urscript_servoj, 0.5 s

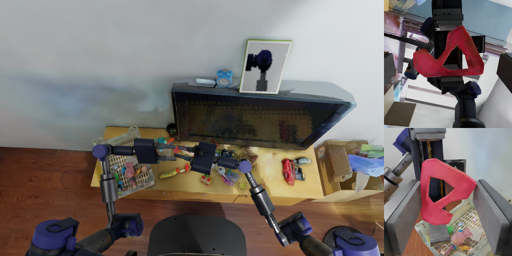R joints 118 -91 -103 -81 80 51 -49, 454 111 445, 21 98 -4, 93 -21 -29, 39. L joints 60 102 -114 -94 -73 100 -42, 447 134 443, -1 -100 1, 26 1 97, 81. Camera 56 34 1436, 47 2 -88, 4 -100 0
servoj([2.0564, -1.5839, -1.7966, -1.4122, 1.3902, 0.8952, -0.8512]) # right
rq_move(145) # right
servoj([1.0513, 1.7878, -1.9964, -1.6412, -1.2778, 1.7462, -0.7282]) # left
rq_move(26) # left

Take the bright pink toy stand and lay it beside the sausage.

rq_move(162) # right
servoj([1.0510, 1.7363, -1.9961, -1.6657, -1.3317, 1.7514, -0.7698]) # left
rq_move(42) # left
